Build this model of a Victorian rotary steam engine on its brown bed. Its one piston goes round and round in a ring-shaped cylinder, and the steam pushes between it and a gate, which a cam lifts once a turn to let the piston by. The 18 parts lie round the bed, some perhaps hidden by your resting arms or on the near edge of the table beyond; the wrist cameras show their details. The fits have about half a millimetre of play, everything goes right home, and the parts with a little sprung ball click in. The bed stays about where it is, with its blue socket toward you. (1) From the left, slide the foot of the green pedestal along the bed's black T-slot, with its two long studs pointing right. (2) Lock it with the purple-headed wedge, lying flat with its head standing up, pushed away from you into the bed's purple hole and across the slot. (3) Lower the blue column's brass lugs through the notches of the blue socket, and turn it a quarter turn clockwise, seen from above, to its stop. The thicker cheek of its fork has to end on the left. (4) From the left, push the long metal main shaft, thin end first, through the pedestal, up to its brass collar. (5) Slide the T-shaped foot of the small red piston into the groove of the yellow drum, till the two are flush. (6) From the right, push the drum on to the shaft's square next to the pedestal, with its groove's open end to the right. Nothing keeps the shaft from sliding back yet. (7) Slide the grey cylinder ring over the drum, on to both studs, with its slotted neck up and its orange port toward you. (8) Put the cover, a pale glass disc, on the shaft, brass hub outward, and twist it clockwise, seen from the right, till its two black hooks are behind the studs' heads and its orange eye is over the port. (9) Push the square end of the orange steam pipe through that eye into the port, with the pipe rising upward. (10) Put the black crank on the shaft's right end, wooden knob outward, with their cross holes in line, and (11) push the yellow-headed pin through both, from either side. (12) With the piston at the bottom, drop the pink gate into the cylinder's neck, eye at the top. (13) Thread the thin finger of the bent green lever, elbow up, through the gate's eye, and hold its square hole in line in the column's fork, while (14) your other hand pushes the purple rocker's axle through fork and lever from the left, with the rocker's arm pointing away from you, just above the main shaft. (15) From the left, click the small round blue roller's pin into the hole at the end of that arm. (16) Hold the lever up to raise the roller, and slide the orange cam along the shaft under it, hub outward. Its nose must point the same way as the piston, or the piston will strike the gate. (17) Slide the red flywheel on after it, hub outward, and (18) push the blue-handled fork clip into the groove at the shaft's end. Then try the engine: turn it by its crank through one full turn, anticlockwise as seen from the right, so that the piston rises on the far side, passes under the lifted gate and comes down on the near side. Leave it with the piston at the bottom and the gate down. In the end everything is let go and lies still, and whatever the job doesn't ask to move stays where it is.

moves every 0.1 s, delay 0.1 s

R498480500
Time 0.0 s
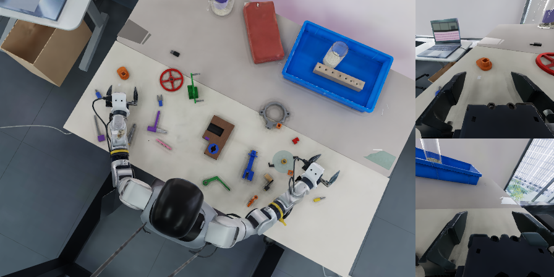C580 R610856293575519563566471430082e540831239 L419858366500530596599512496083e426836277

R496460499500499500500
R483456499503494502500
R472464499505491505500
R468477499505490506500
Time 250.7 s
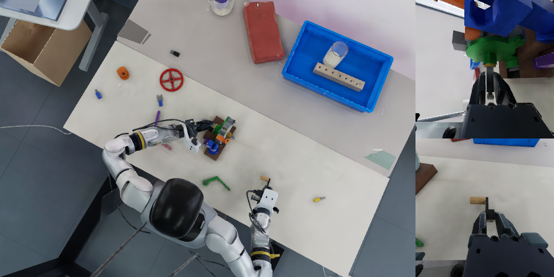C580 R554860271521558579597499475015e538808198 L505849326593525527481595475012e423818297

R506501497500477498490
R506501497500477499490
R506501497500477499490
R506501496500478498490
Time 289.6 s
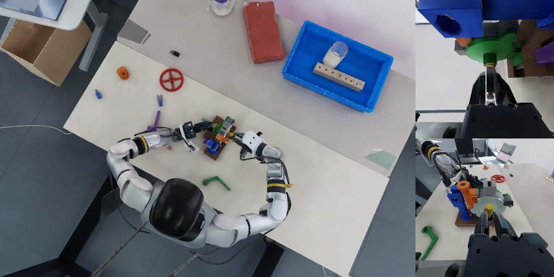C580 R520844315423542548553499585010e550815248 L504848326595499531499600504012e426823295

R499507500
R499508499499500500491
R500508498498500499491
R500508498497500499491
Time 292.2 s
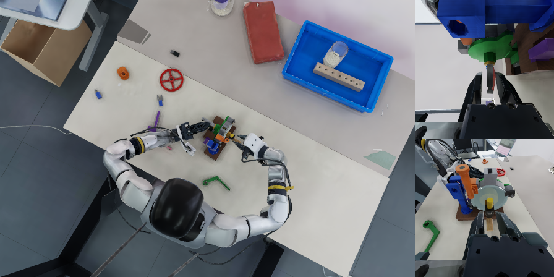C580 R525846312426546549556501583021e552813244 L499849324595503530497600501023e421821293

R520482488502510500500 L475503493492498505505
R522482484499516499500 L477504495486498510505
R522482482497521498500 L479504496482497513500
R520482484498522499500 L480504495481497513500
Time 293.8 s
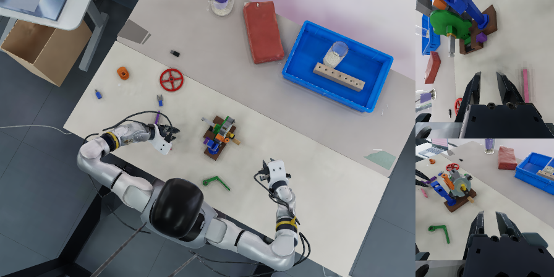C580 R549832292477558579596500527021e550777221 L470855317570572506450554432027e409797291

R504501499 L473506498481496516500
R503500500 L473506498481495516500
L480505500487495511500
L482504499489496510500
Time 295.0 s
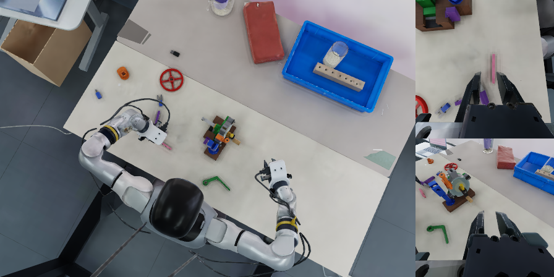C580 R550832292479558579596500526021e550777221 L457858313546586476444506418027e411797293

L489502502495497505500
L492501502498497503500
L494500503499497502500
L495500503500497502500
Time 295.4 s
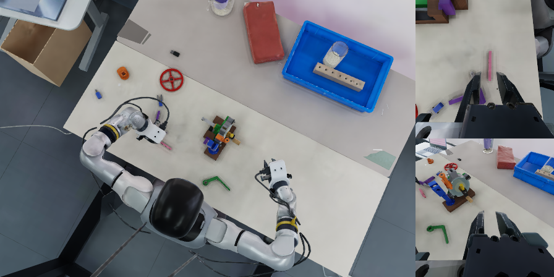C580 R550832292479558579596500526021e550777221 L456858313543586473445501417027e411797293

L495501503500498502500
L496501503
L496500503
L497500502
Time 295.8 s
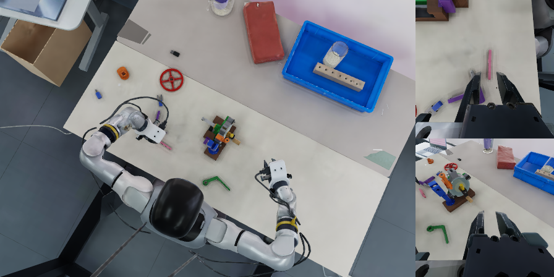C580 R550832292479558579596500526021e550777221 L455858314543586473445501416027e411797293

hold
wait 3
L500507498
L500512496501501500500
L500516495501502501500
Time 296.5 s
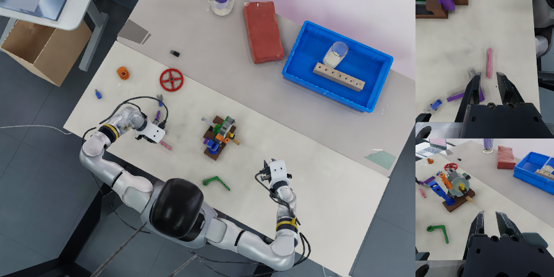C580 R550832292479558579596500526021e550777221 L455859314543586473446500416027e411797293

L500512496
L501510497
L501510497
L501511497
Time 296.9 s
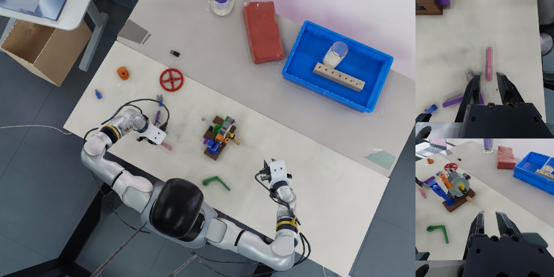C580 R550832292479558579596500526021e550777221 L455863313542587473445501417027e412799294

L501511497
L501511497
L501510497
L500507497
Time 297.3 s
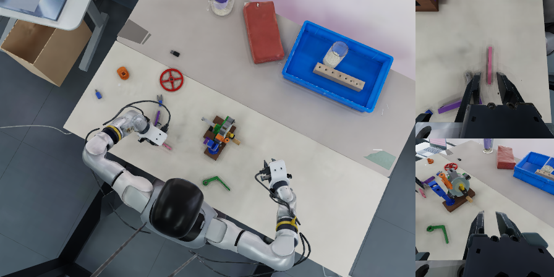C580 R550832292479558579596500526021e550777221 L456866312542587473445501417027e412801294

L500504498
L500503498500501500473
L500503498500501500473
L500502498500501500486
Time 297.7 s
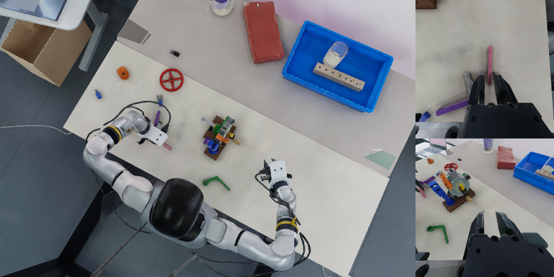C580 R550832292479558579596500526021e550777221 L456866312542587473445501417006e412802294

L500502497500501500495
L500502497500501500495
L499502498500501500495
L499502498
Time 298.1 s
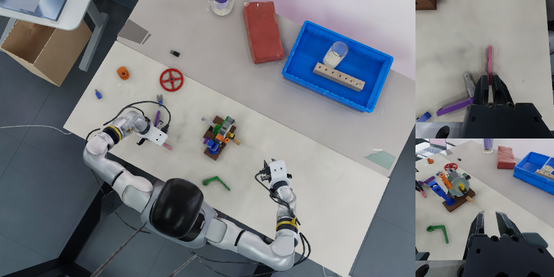C580 R550832292479558579596500526021e550777221 L456866312542587473444501417006e412802294

L499502498
L499502498
L499502498
L499502498
L499502498
L499502498
L499502498
R495495501501495500500 L503488498498499499495
R489489503502490501500 L508473497497499496495
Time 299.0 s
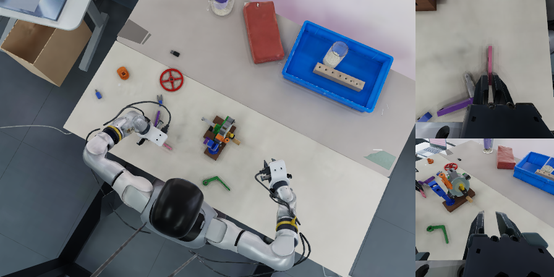C580 R550832292478558579596500527021e550777221 L456866312542587474444502417006e412801294

R486485504503487501500 L513462497496499494495
R484482505504485501500 L526460497494499488495
R482482505503484501500 L533464496492498485495
R484484505503486501500 L531472496492498485495
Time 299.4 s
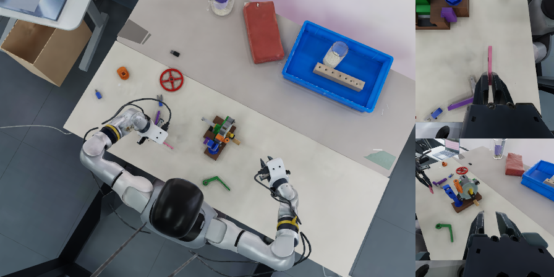C580 R544826294464554576591501542021e550778221 L461855311549581469446501416006e411798294

R484483505502486500500 L532471497492498484495
R483481505502485499500 L534469497492498483495
R485483504502487499500 L531471498493498485495
R483481505502485499500 L534467497492498483495
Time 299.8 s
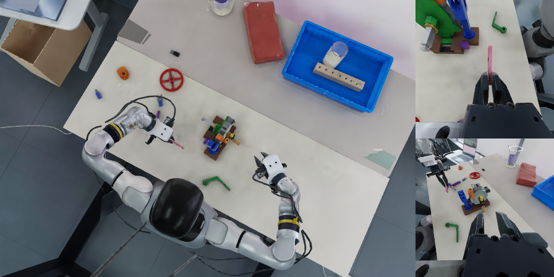C580 R538820296451552570582501557021e552782222 L471847310563569463449501414006e413799295

R479477505502483499500 L538463495490498481495
R475473507502480498500 L544458495489497478495
R476475505499480497500 L545457495488497478495
R476477505498480498500 L545456496489497477495
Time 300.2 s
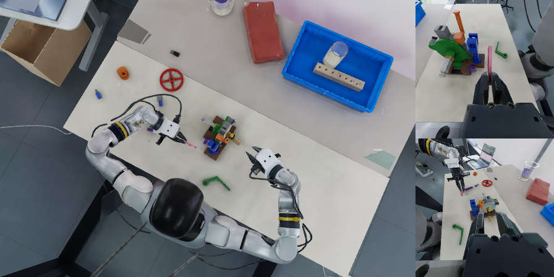C580 R530811298437548561569498572021e554789225 L482838308575552458451500413006e415801297

R477480504496482498500 L544455495489497477495
R475479504496482498500 L543455495489497477495
R474477505496481498500 L543455495489497478495
R484487504496488499500 L534462497491497482495
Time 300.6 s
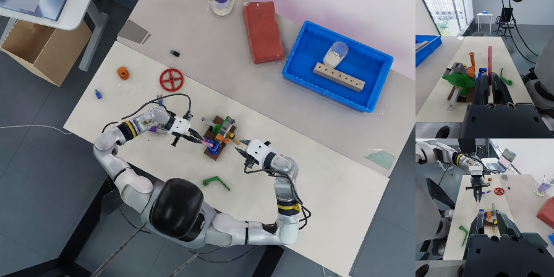C580 R520800300425549544549497587021e556792237 L497826306586526457455500411006e420805300

R495498502497496499500 L523470498494498487495
R502503500 L515477499496499490495
L512480498498500491495
L510482499499500492495
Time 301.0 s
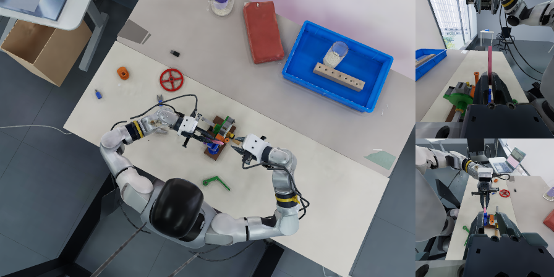C580 R518798301422550537543500590021e556791243 L505819305590510457458497410006e424809302

L509483500499500493495
L509483500499500494495
L509483500499499494495
R498499500 L508484500499499494495
